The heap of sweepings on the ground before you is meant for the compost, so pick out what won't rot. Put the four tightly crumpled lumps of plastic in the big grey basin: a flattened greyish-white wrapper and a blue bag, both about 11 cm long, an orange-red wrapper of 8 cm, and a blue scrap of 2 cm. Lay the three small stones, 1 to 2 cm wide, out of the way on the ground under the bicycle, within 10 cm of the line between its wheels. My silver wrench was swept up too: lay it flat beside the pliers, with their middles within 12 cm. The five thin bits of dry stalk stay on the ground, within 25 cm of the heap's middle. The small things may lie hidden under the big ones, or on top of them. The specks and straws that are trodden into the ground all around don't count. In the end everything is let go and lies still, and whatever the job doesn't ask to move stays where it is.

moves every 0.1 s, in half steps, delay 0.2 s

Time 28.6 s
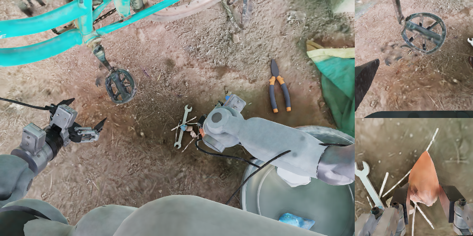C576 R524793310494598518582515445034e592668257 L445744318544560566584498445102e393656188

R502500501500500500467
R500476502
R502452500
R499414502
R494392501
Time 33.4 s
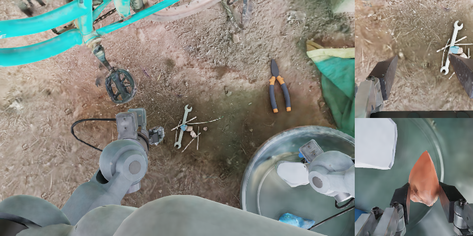C576 R611779268535593504577468555033e623628251 L483764306509590542599487508059e428688199

R519548493 L568538502477474499491e584538560
R514528497500500498522 L566538509477476499487
R506510501500500498522 L565540507477476499491
R501500504500500500520 L564538510478474501487e529526604
R500500502500500500507e489494515 L563540508478476501491e524520609
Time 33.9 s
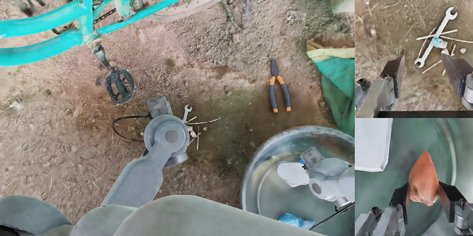C576 R614788266536593503577468555048e620633254 L499773306502597524594490534041e448697213

R490472500e497472515 L552534510480480503487
R482442502 L541532507482484504491
R475430500 L542528504484484502494e519502572
R478430495 L523518503492492500500e493500557
R480428494 L501506506
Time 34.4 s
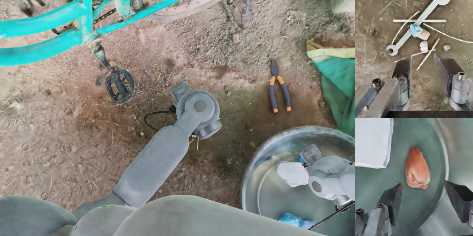C576 R612781267537593504577468555054e620628256 L511781306499600508586497551027e454701232

R483430496 L496502499
R487452497e495450514 Le474498531
R491460496e488454519 Le464496541
R495462497 L496498507
R493462497
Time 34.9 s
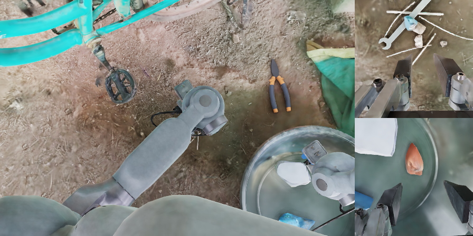C576 R608766266536593504577468555054e622616255 L513782306499600505585498553026e451700240

R495470497 Le468494540
R497476497e485468516 Le459492553
R499480496e480468521 L493500506
R500482498
R499486496 L501502496e469490544
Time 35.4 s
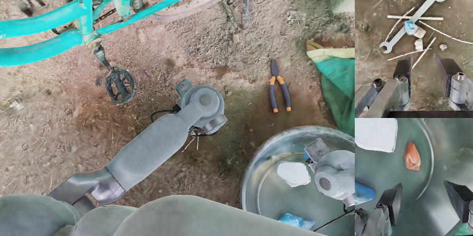C576 R607758266536593504577468555054e621608256 L513782307499600506585498552026e445699247

R498486499 L499502496e462486556
R500486498e485478514 L491500506
R501488498e483478516
R501494498 L499502496e481490533
R501498496 L499502496e481490533
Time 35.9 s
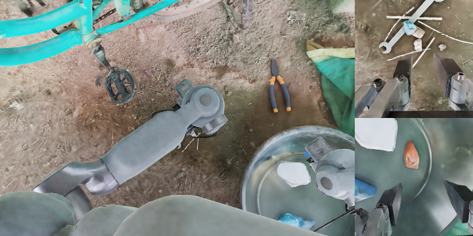C576 R606755266536593504577468555054e619604258 L513782307499600506585498552026e441698252

L495500503
hold
hold
hold
hold
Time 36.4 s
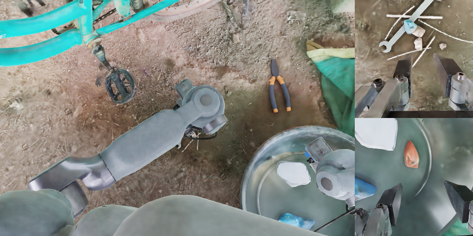C576 R606754266536593504577468555054e618603259 L513782307499600506585498552026e439697255

hold
hold
hold
L500522498500498500500
L499542494500496500500
L494554491e497496515
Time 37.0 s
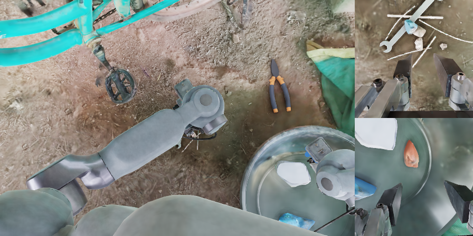C576 R606754266536593503577468555054e618602259 L513783307500600506585497553026e439697256

L493554489e497494521
L490550500
L492550500
L497536497
L497522497e501494522
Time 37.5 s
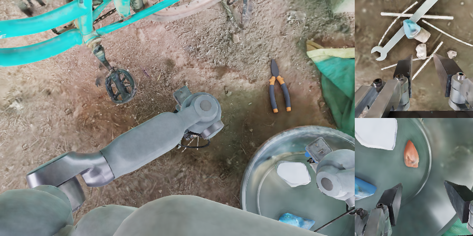C576 R606754266536593503577468555054e618602259 L513794306499600506584497554026e439696258

L500508500499500502474e497492523
L495504505500500502474
L498502500500500502484
L499502496500500500489
L499502496498500500489
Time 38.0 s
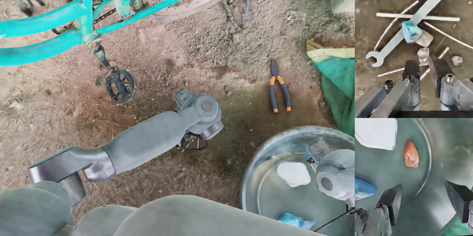C576 R606754266536593503577468555054e618602259 L513798306499600506584498554012e439696261

L499502496498500500489
L498478499
L498452499
L505414503
L507392504e470484530
L510426506e478486528
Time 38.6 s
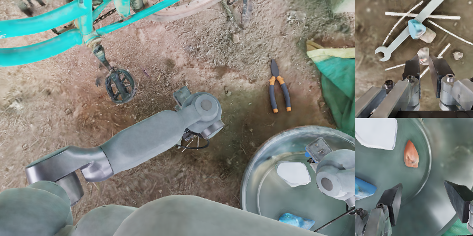C576 R606754266536593503577468555054e618602259 L511792305497600504584500554012e437695261

L509470510
L503498497
hold
hold
L472498494504500501490
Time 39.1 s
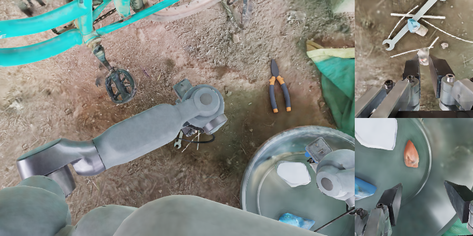C576 R606754266536593503577468555054e618602259 L512781306498600505584499554012e432693264

L444498489507500504490
L426502484507500504490
L435498484507500503490e433478495
Re487492513 L433498487507500504490e432474499
Re485492516 L435496486507502504490
L435498484507502503490
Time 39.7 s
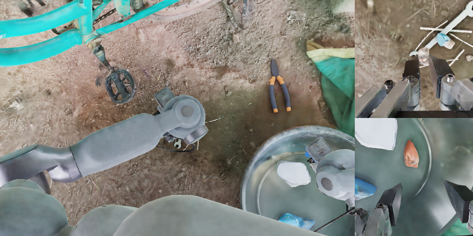C576 R606754266536593503577468555054e617602260 L496781304494599511583499555012e419690261

L433498485507502504490
L431498485507502504490
L435498486507502503490
L431500487507500504490e443462493
L432498491507500504490e445460494
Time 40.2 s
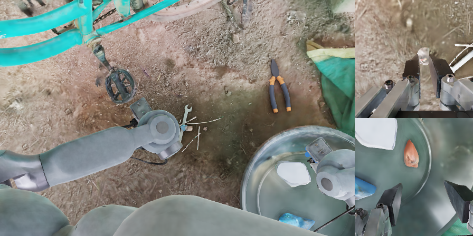C576 R606754266536593504577468555054e616602261 L478781300490598517584499554012e405683258

L432500491507502504490
Re490494509 L432502491507500503490
Re490494509 L431502496507500504490
L428500500507500504490
R474500512501496504500 L431502502507502504490
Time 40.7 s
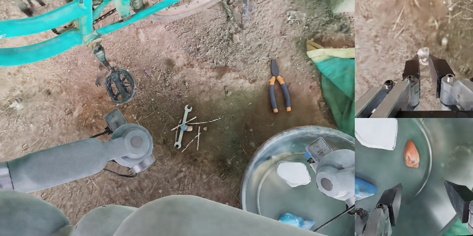C576 R606754266536593503577468555054e615601262 L460781299486596523584499554012e392673255

R446500525500490510500 L427504505507500504490
R430502533501488512500 L432504508507500504490
R432502532503488512500 L429504511507500504490
R431502531503488512500 L429506514507500504490
R431502529501488512500 L426508515505500505490
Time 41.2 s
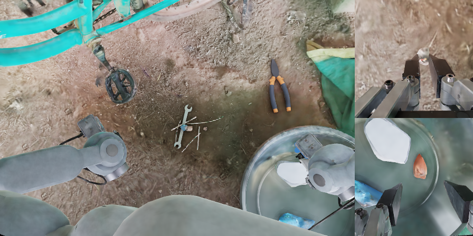C576 R595754272529595507575473560054e612601265 L443782301484594530585498553012e383663253

R431502531501488512495 L428508519507500504490
R432502532502490510495 L427508521508500506490e482476486
R434502532502490510495 L429510521508500506490e486480485
R431502531503488512500 L430512525507500504490
R433502530503488512500 L428510527508500506490
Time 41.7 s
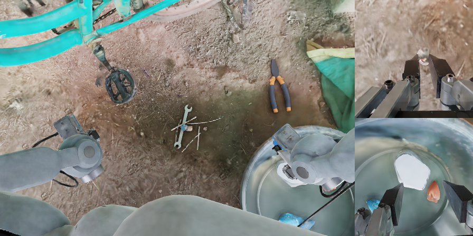C576 R578755279519598511571479567050e608602269 L426784305480591536585498553012e378656251

R431502531500488510500 L426510528508500506490
R432502532500488510500e488516511 L431510529507500504490
R432502534503490512500e494520508 L426510528506498507490
R431504531503490512495 L429510529508500506490
R431504531503488512495 L429510529507500504490
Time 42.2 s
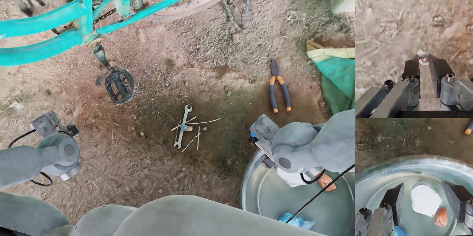C576 R562755287508599513566484574049e603604273 L409786312476588541585498553012e375651250

R431508531501488512495 L426510526506500507490
R434512532500490510500 L426508528508500506490e497498486
R434518532502490510500e490538509 L430510527507500504490e498502484
R434522532503490512500e495546505 L428512525507498504490
R437528527501490512500 L433516528507498504490
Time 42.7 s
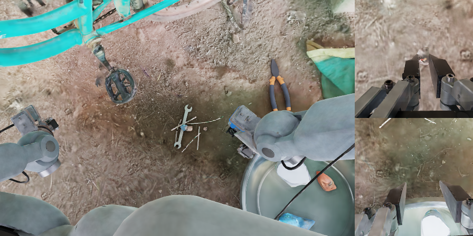C576 R545757295498599516559489580044e599609276 L393789319473584547585498552012e375650250

R437530529503490512500 L437520527505500505490
R439534529503490512500 L451530528
R440538526500490510500e486558503 L460538532
R441538528502488510494e491562498 L478530520
R440540526501490512494 L487516507
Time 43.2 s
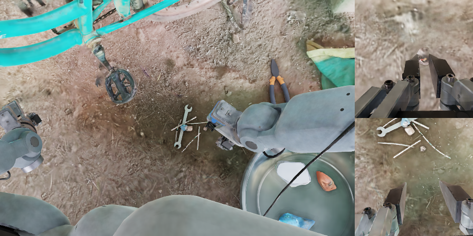C576 R532764301488598516553493585044e595618278 L381794325472582550586498552012e376652248

R440540526501490512495 L499506502500500500514
R441538530503490512500 L502504501500500500514
R441538528503490512500e482564494 L502502501500500500512
R441540528502490510500e487570487
R465526516499496506500 L506478492
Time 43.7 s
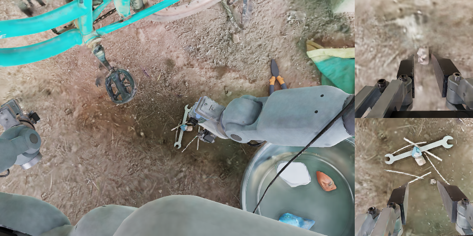C576 R516774308475596516543496590038e590631279 L378797327471582550585499552024e377654249

R485508508 L509458488
R497500503 L512452489
R494500499e512516489 L513474493e490480492
R494500499e513518487 L511480493e492486492
R493500497 L508478492
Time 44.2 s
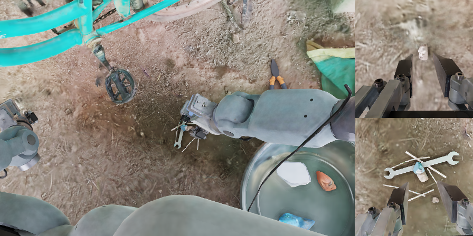C576 R513777311473595515541497591038e589639277 L379790325470581550585499552025e374649249

R496500499 L507476496
L505480497
L505484495
Re512514489 L503484497
Re514514489 L503486497
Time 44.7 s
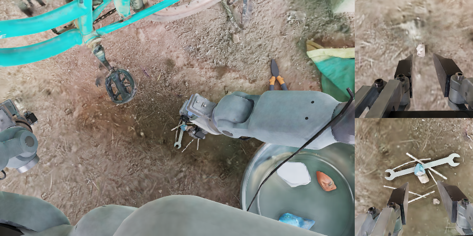C576 R512777310473595515541497591038e590641276 L380785323471582550585499552025e372645248

L504486499
L503488497
L504492499
hold
hold
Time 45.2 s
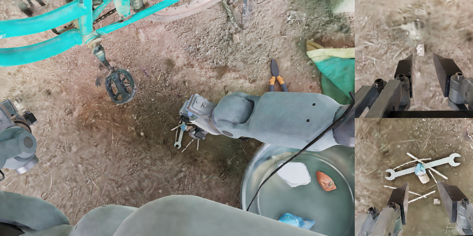C576 R512777310473595515541498591038e591642275 L381782323471582550585499552025e371642249

hold
hold
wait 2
R496520501500496500500
R491540504500492500500
R486550503500490500500
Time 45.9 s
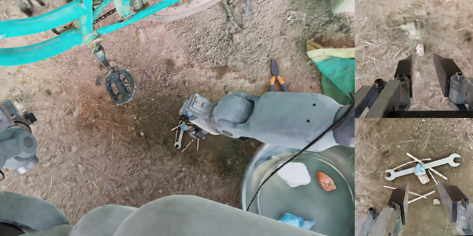C576 R512778310472595515541497591038e591643275 L381782323471582550585499552025e371642249

R487550507500492500500e475546491
R490548509e480550484
R487546507
R489530507
R493518506
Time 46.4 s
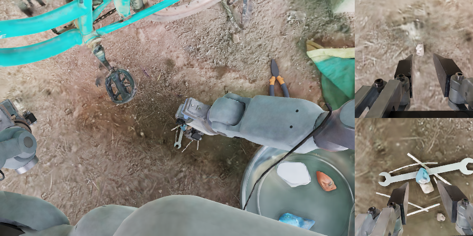C576 R509789311471595513535498594038e585652273 L381782323471582550585499552025e371642249

R499508504502500500463e502516489
R498502499500498500463e504512491
R497500497498500500474
R496498501500500500487
R497500503502500500487
